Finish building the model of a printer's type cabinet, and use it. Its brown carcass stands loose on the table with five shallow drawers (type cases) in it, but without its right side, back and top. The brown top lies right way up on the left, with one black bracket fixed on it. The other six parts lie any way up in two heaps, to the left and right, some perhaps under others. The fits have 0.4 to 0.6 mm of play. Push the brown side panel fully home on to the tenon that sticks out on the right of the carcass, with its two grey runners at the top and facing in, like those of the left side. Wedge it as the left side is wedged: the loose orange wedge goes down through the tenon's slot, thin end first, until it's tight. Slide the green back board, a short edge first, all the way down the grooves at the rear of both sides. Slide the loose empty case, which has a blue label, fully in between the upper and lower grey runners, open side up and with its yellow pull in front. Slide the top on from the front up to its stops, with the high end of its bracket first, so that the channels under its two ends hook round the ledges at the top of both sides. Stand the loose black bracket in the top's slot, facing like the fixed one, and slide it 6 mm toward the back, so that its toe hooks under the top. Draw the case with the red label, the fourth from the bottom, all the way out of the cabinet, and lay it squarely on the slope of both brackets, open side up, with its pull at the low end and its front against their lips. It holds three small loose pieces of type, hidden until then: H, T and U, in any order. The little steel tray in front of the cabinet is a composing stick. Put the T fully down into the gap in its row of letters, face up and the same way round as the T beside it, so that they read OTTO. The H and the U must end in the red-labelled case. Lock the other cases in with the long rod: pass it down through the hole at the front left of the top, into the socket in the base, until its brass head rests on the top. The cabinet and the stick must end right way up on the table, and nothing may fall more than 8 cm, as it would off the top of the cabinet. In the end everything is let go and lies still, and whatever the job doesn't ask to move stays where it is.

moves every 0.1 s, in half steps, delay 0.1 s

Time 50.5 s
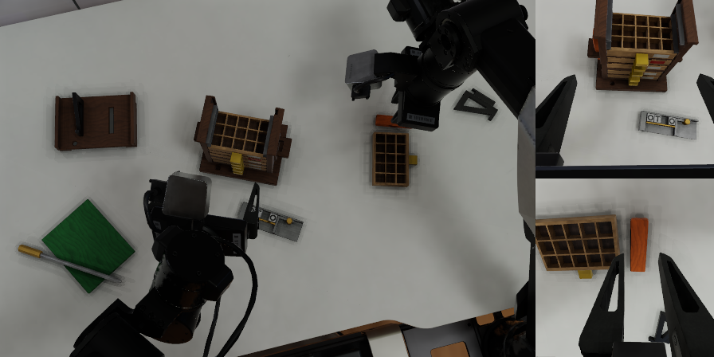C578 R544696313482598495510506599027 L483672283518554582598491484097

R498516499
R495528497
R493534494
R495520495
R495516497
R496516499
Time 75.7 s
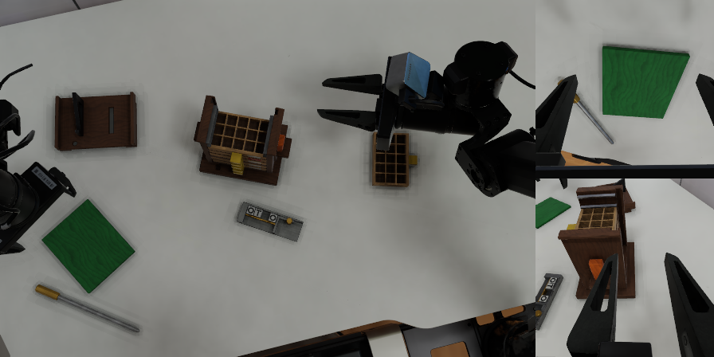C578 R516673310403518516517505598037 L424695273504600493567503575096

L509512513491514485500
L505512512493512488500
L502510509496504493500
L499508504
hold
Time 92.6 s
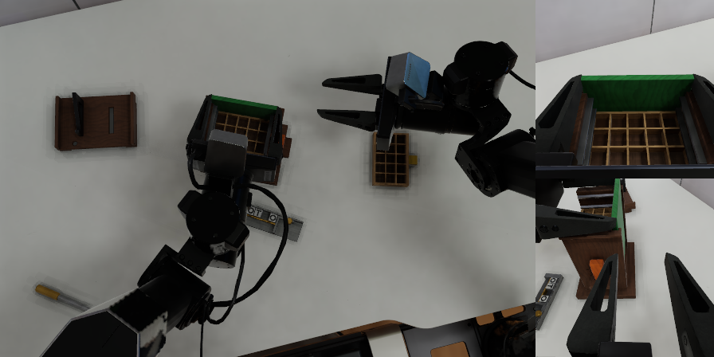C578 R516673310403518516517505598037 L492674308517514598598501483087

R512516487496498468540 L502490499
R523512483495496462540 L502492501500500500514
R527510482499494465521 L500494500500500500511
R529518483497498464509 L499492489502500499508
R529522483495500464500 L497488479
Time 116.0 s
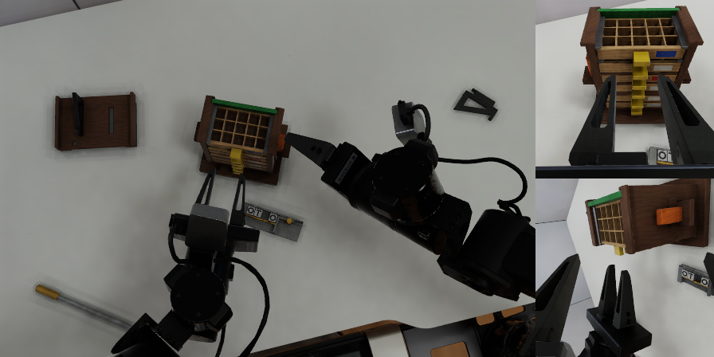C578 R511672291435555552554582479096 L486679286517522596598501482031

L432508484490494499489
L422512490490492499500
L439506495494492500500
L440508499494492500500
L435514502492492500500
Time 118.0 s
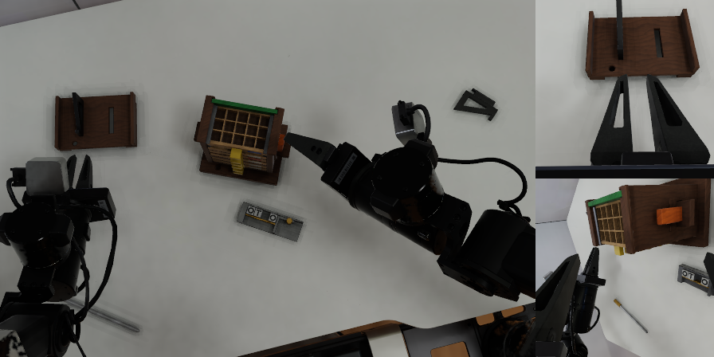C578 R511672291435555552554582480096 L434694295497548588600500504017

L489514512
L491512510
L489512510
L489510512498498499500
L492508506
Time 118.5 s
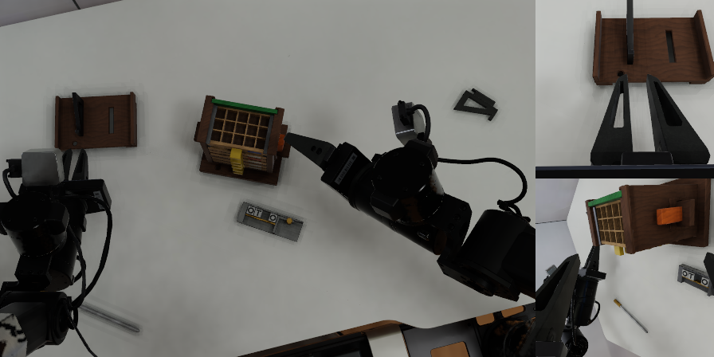C578 R511672291435555552554582480096 L431696298495549587600500505017

L497504503
hold
hold
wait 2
L499510512
L500516525
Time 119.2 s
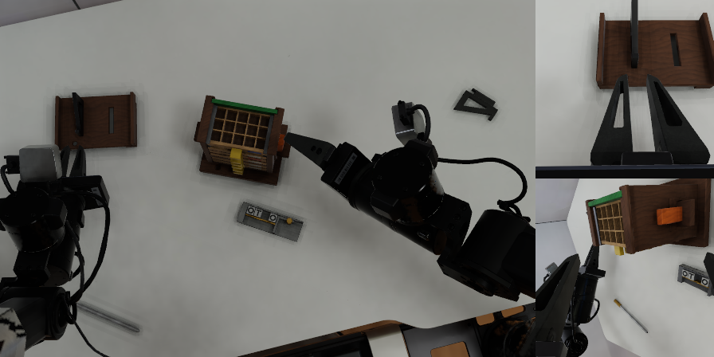C578 R511672291435555552554582480096 L430697299495549587600500506017

L499520529
L499518520
L498516516
L498512516
L498510516
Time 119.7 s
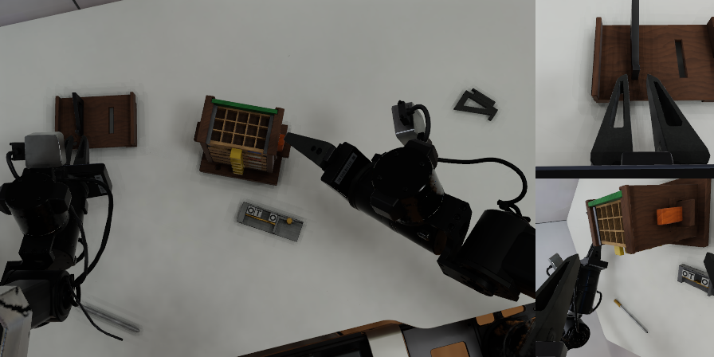C578 R511672291435555552554582480096 L430700304495550587600500506017

L498510514
L498510514
L499510512
L498506508
L499504504
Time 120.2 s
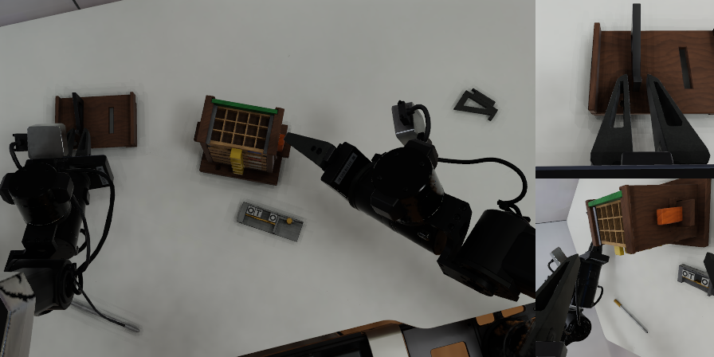C578 R511672291435555552554582480096 L430702307495550586600500506017

L499500502500500500483
L500500500500500500483
L500498500500500500494
L500498500500500500495
L500498500500500500495
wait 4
L500488500
L502478499
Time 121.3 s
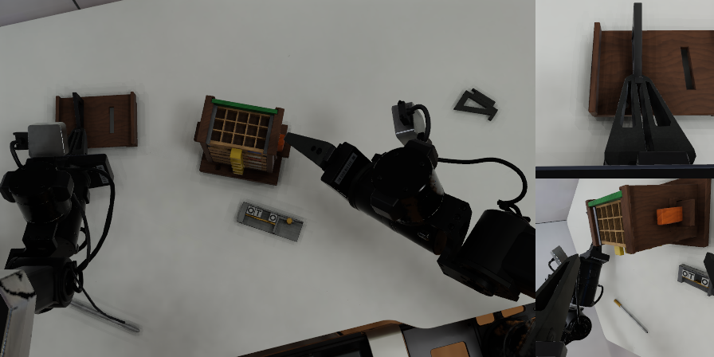C578 R511672291435555552554582480096 L430702307495550586600500506006

L502468499
L502462501
L506452500
L509448496
L522426487506504502495
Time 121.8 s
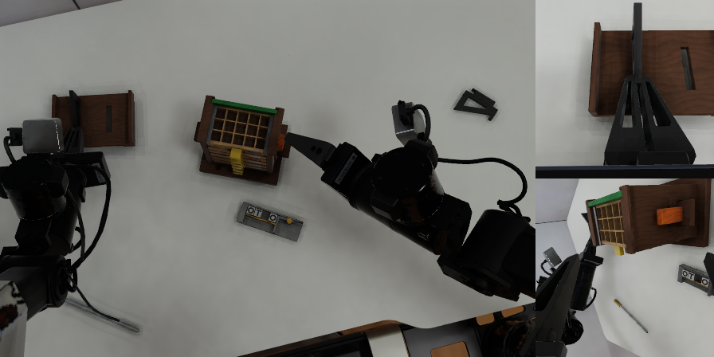C578 R511672291435555552554582480096 L430697307495553585600500506006

L533408477506506502495
L545388468509506498495
L555376463511508497495
L561382458511510497495
L563392456511510499495
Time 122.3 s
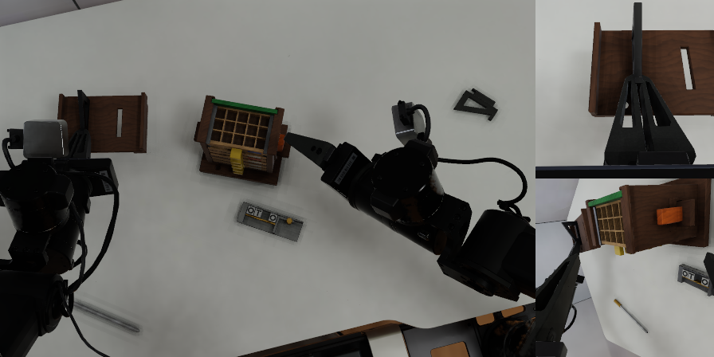C578 R511672291435555552554582480096 L440680300499553585600499501006

L565410455509510498495
L568422454509510498495
L568440454506510500495
L567454455504510499495
L557466465504508499495
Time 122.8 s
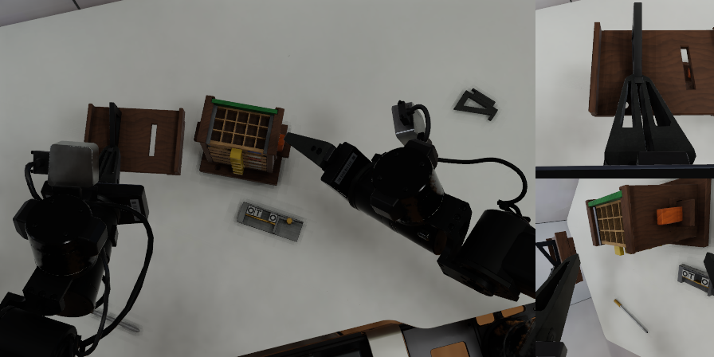C578 R511672291435555552554582480096 L454665290505551586600499494006

L559482466504508499495
L563496463502508501495
L571506458499510502495
L571520465499510502495
L565528473499510502495
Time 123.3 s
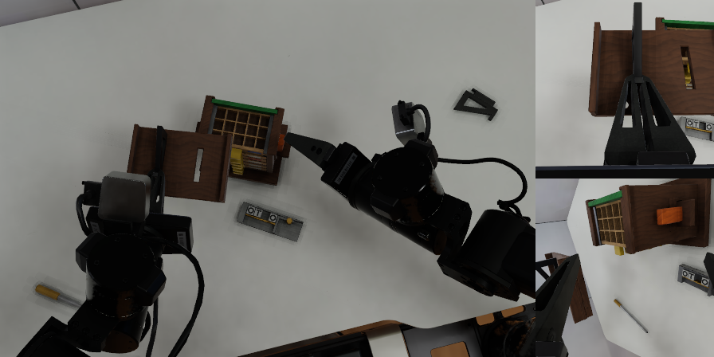C578 R511672291435555552554582480096 L469662282510549587599500488006

L554530481499510502495
L536526489498506501495
L525526498
L521526506498502501495
L519530505
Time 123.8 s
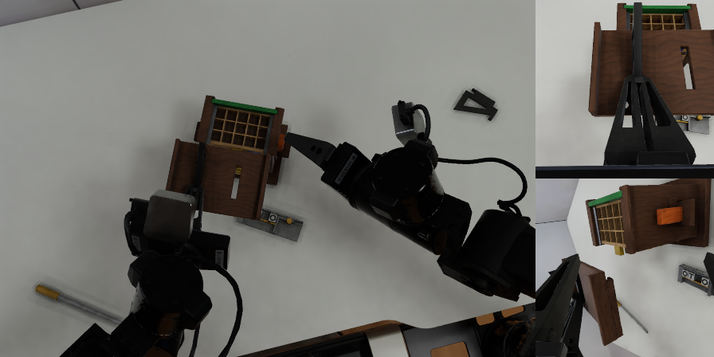C578 R511672291435555552554582480096 L479666279515549586599499483006

L515528504
L509522506
L502518509
L499516510
L499518510
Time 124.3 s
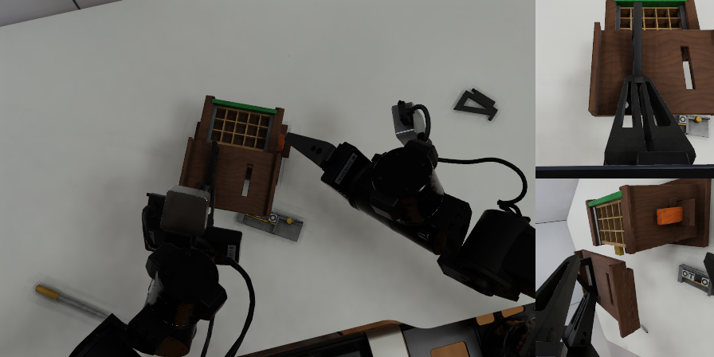C578 R511672291435555552554582480096 L481670281516549586598500482006

L499518510
L498514506
L499508504
L499504502
hold
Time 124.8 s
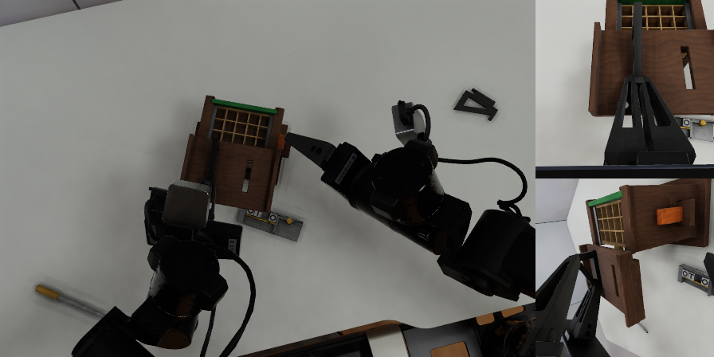C578 R511672291435555552554582480096 L481672282515550585598500483006

L498504499
L498504499
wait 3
L502502501
L503504503
L503504505
L503504505
L502502507
L502500509
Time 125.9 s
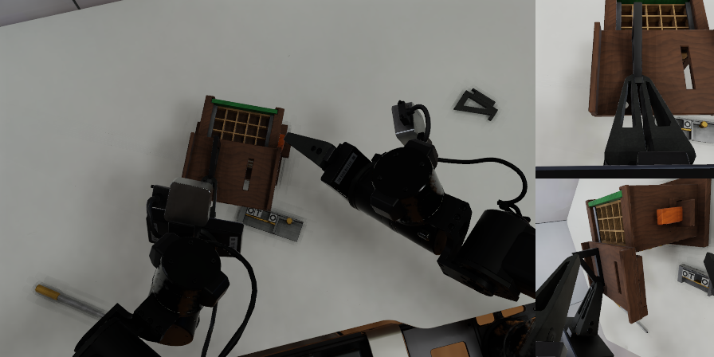C578 R511672291435555552554582480096 L481673283515550585598500483006

L502502507
L500504506
L503502505
L502500507
L502502507
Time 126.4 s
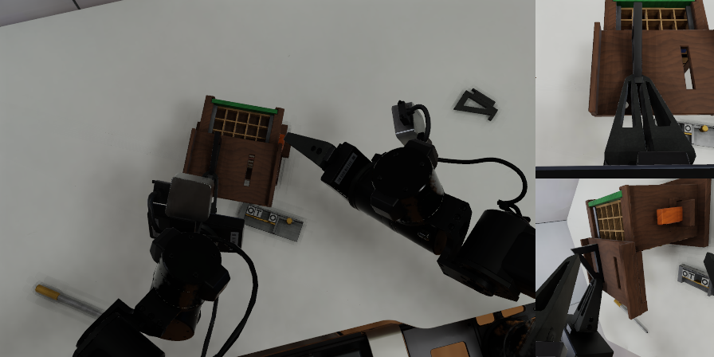C578 R511672291435555552554582480096 L482673285515549586598500483006

L503502505
L502502507
L502500509
L503500511
L504502509
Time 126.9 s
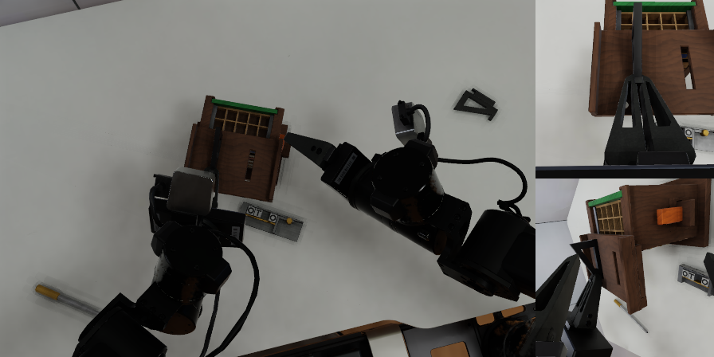C578 R511672291435555552554582480096 L482673286515550585598500483006

L503502511
L503502513
L503502513
L503502513
L504502516
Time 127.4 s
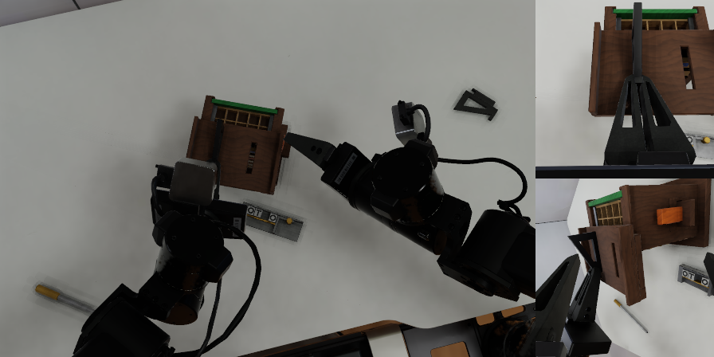C578 R511672291435555552554582480096 L482673289515550585598500483006

L502502515
L502502515
L504502516
L504502516
L504502516
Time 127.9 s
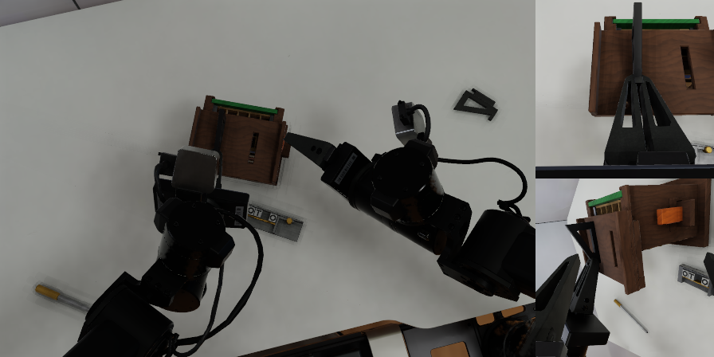C578 R511672291435555552554582480096 L483673292515550585598500483006

L504502516
L503502513
L503502513
L504502516
L503502511
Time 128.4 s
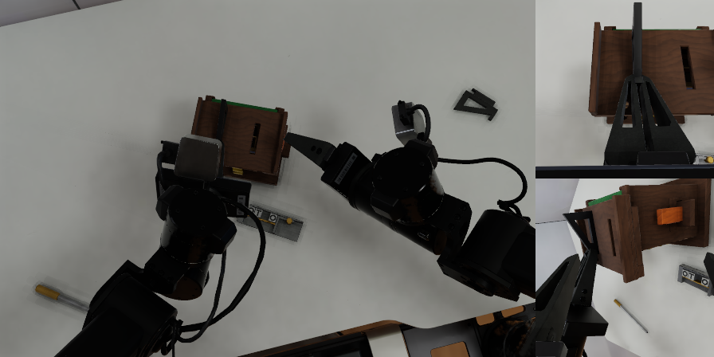C578 R511672291435555552554582480096 L484673295515550586598500483006

L502502509
L502502507
L502502507
L502502507
L502502507
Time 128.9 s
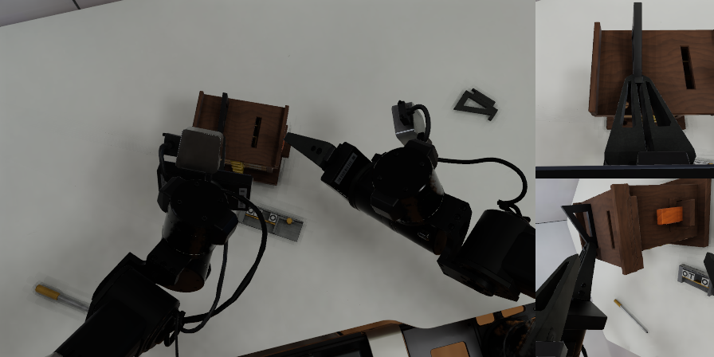C578 R511672291435555552554582480096 L484673297515549586598500483006

L502502507
L503502505
L500500500
hold
hold
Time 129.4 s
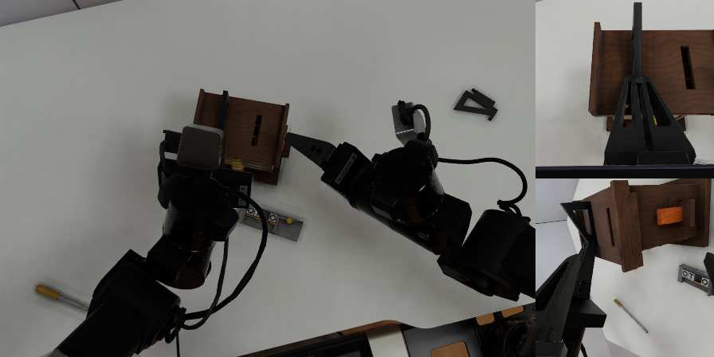C578 R511672291435555552554582480096 L484673298515550585598500483006

hold
R521512507500506485471 L502496501
R542522515499512471471 L502494499
R557528519498514467482 L502492499502500499521
R563530520498514467500 L502494499502500499521
R548524514498510477500 L501498498500500500516
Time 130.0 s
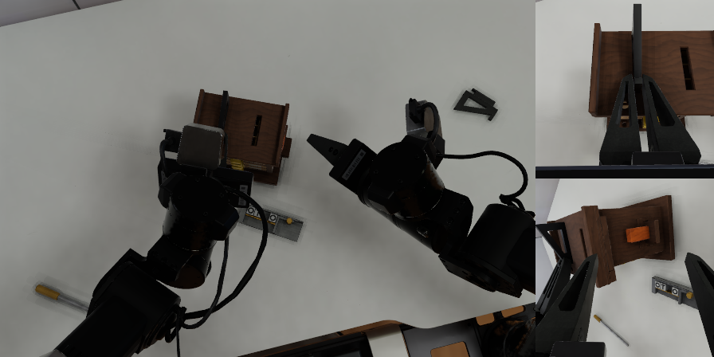C578 R519676294450566556565572475067 L484673298515550585598500483017

R547524516499508479500 L499496489
R559528519500510475500 L497492481
R558530517498512477500 L496488476
R560534516496512474500 L494486474
R567536521497512470500 L495482472
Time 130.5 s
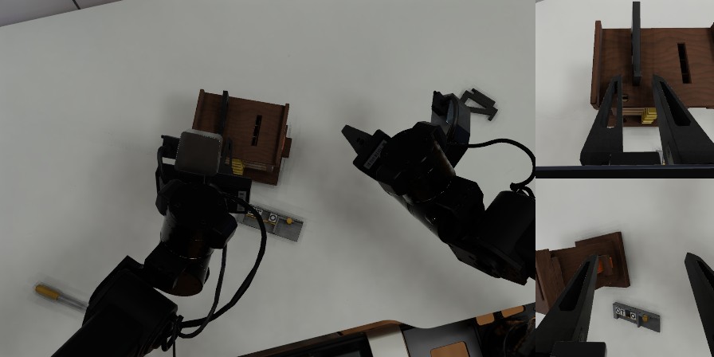C578 R531681298468573560575558469067 L484672295515550585598500482026

R558532517496510474500 L496482474
R560534518496512474500 L485472479510500501500
R567534520497512470500 L472466482518502501500
R554532514498510477500 L472470487516500500500
R556532515498512475500 L458470485520502495500
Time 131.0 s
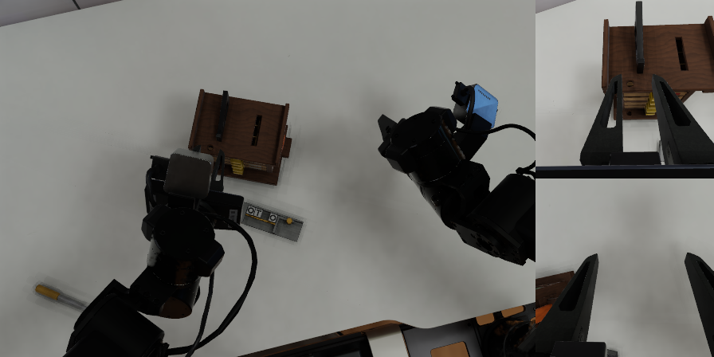C578 R545687303490577562583541462067 L481668291516545588598502481026

R565532519500514469500 L444468483527506492500
R550528515498510477500 L448478484520502493500
R551530511498510475500 L471486491509498496500
R562530516502512469500 L493492494
R545526512499510479500 L499498498
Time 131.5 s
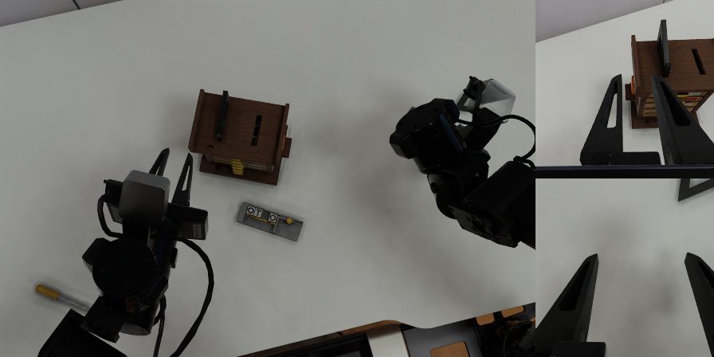C578 R558692308513576564586524455067 L473663289519532593598501480026

R539524508501510482500
R543520509504510478500
R544526507500508477500
R528520503498506485500
R524516504499506489500
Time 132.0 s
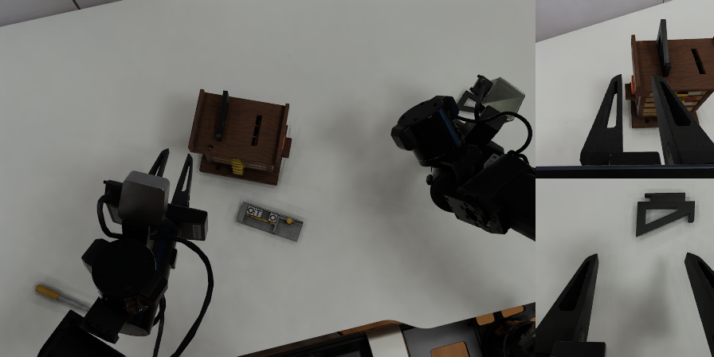C578 R567696310530571564585511449067 L473663289519532593598501479026

R521514506501506490500
R522516504499506489500
R520516503499504489500
R518514503501504490500
R518514501500504492500
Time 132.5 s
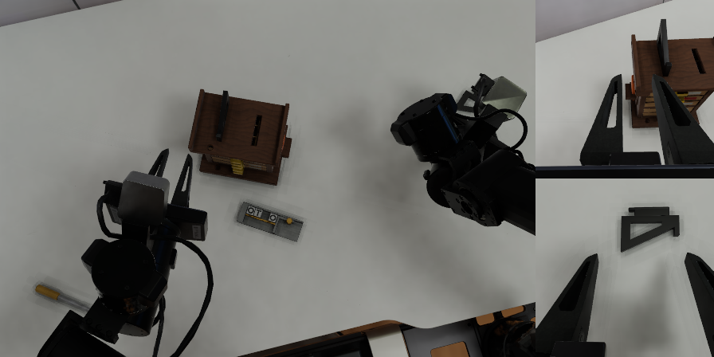C578 R572698312538567564584505445067 L473663289519532593598501479026

R516514500498504491500
R514512502498504491500
R508510500
R504506499
R504504499
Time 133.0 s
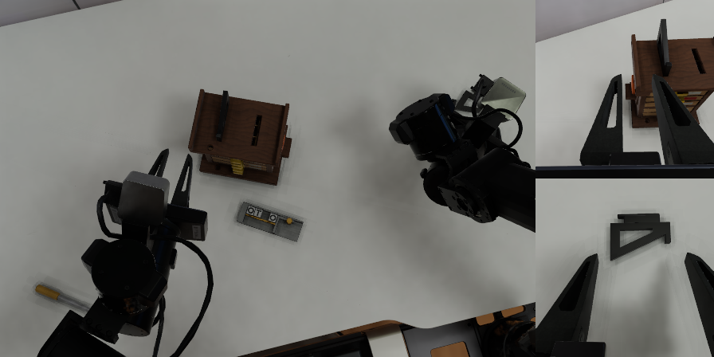C578 R574699313542565563582501443067 L473663289519532593598501479026

R504504499
R504504499
R502504499
hold
hold
hold
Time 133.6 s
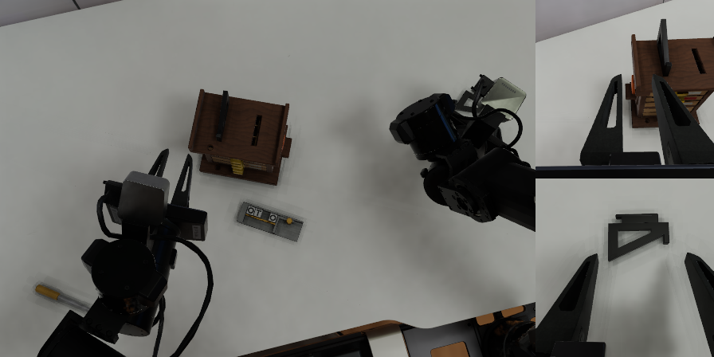C578 R574700313543565563582500443067 L473663289519532593598501479026

hold
R506510510
R510520517
R512524518
R509520513
R508514510
R506512510
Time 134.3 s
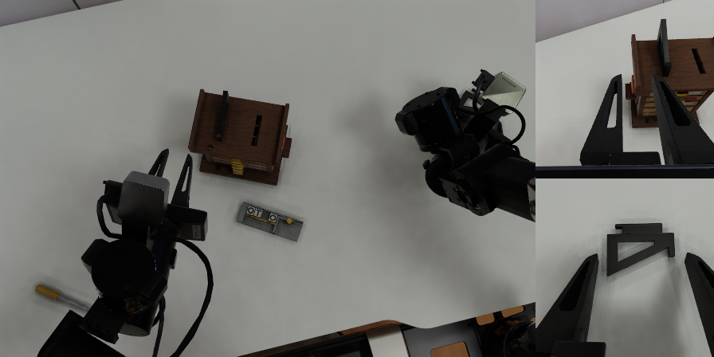C578 R576703316544564563582500443067 L473663289519532593598501479026

R506512510499500504500
R506512510
R508510508
R504510507
R503508505
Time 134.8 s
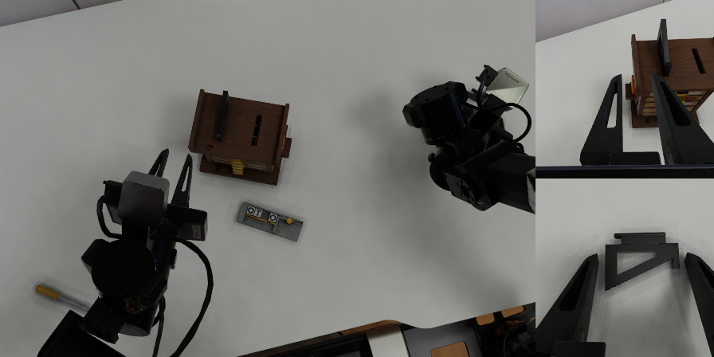C578 R578706318543565563582501443067 L473663289519532593598501479026

R499504502
R498502499499498502460
R498500499499498502460
R500500500500500500460
R500500500498500499460
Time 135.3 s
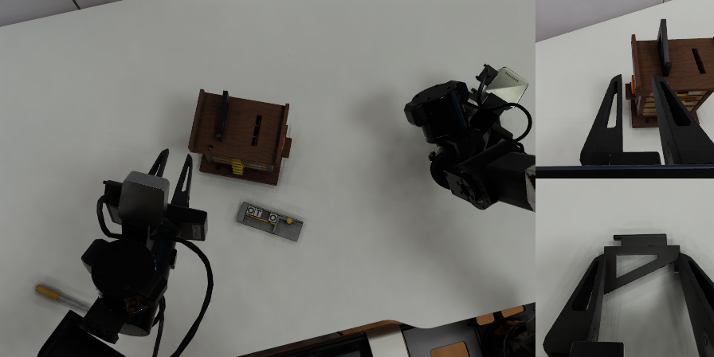C578 R578706319543565563582501443055 L473663289519532593598501479026

R498500499500500500460
hold
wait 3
R500488500
R499476502
R499470502
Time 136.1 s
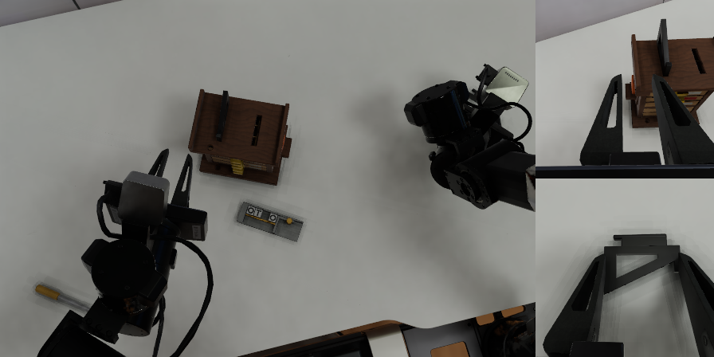C578 R579706318543566562582500443055 L473663289519532593598501479026

R497466505
R490468506502500507490
R482466506504500509490
R465456507507502522490
R449450507508504531490
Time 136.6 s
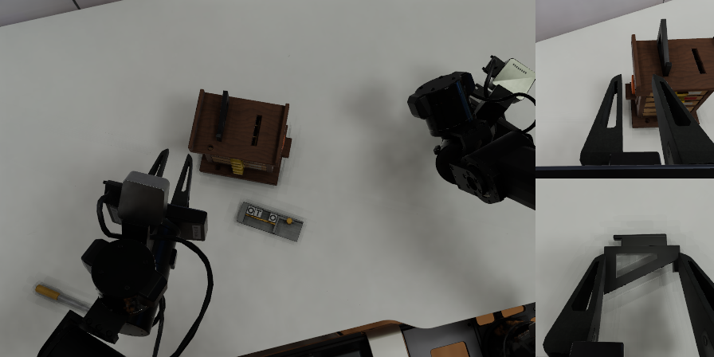C578 R577700318540568562582503443055 L473663289519532593598501479026

R440442509507506537490
R436444506505506538490
R437448504503508538490
R437452502501508537490
R436454500499508537490
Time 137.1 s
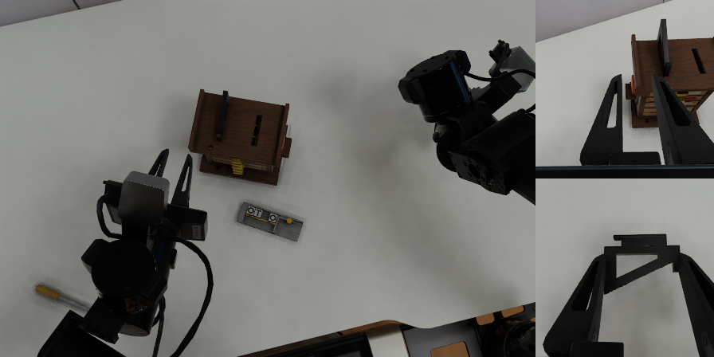C578 R563689319522577560572529437055 L473663289519532593598501479026

R436454498497508536490
R437456496495508536490
R439458497495510536490
R439462495493512535490
R438464492493510535490
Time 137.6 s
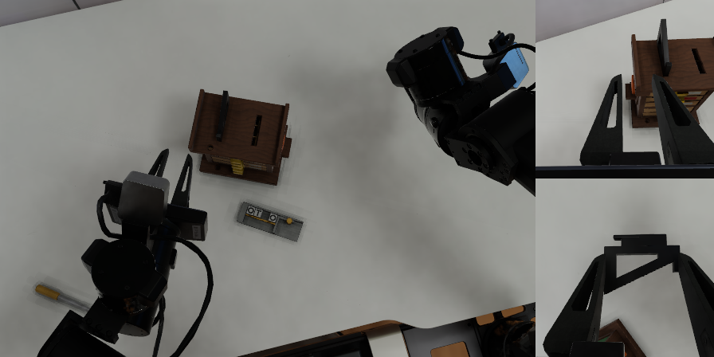C578 R549679317501583555553546429055 L473663289519532593598501479026

R438466490491510535490
R439466488489510534490
R439470488487512534490
R439472486487512534490
R441474487484512531490
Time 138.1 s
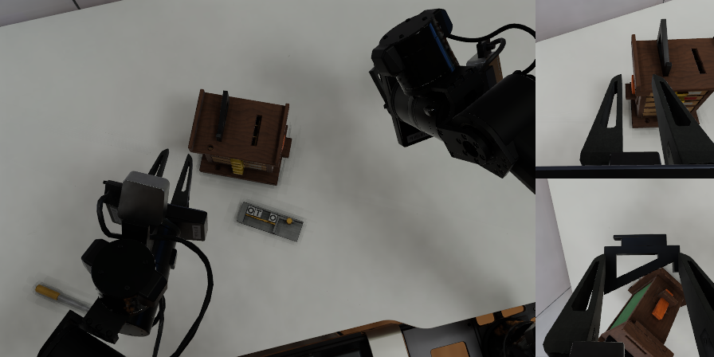C578 R534672313481586547529550419055 L473663289519532593598501479026

R442474485482512530490
R439476486482510530490
R440480484482510530490
R442482483480512530490
R443482481478510527490
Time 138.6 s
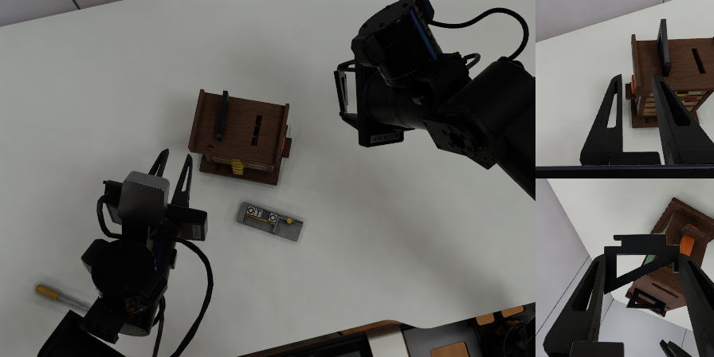C578 R520667309462586535506540409055 L473663289519532593598501479026

R441484481479510526490
R440486482476512527490
R441490481475510526490
R443490481475510525490
R445494480474510520490
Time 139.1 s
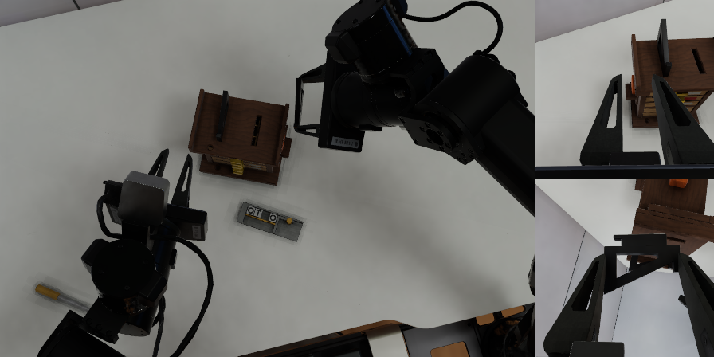C578 R507664303445581521489518402055 L473663289519532593598501479026

R449496481477506517490
R462498488484504512490
R471504491487504511490
R475506492489502510490
R480512491490502508490
